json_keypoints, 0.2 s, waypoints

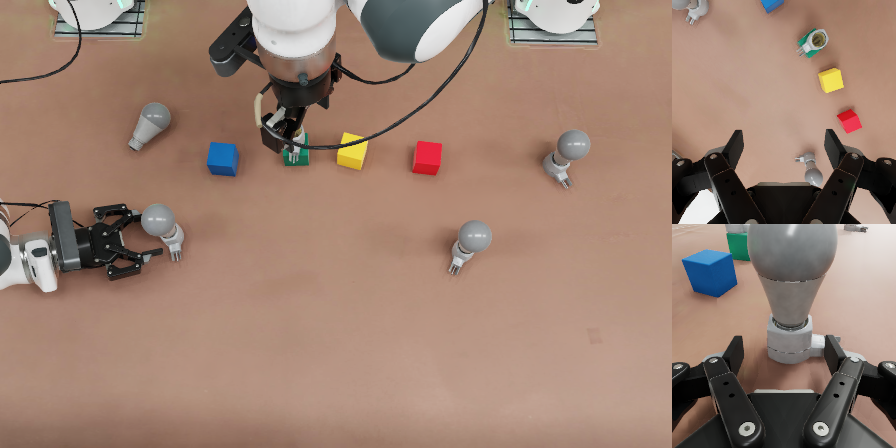R 545 -320 30, -31 90 -31, 95 33 -1, 73. L 476 -19 333, 0 0 -100, -81 58 0, 83. Camera 859 22 1042, -31 0 -95, 0 100 1
{"right": {"points": [582.2, -427.7, 66.9, 500.6, -335.0, 30.5, 588.6, -304.6, 29.9]}, "left": {"points": [475.9, -19.3, 453.2, 434.0, 11.2, 333.3, 517.8, -49.0, 333.1]}}

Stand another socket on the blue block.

{"right": {"points": [575.7, -399.3, 70.0, 498.6, -303.7, 35.2, 581.5, -276.7, 34.8]}, "left": {"points": [476.0, -19.3, 453.2, 433.8, 11.3, 333.3, 518.0, -49.1, 333.1]}}
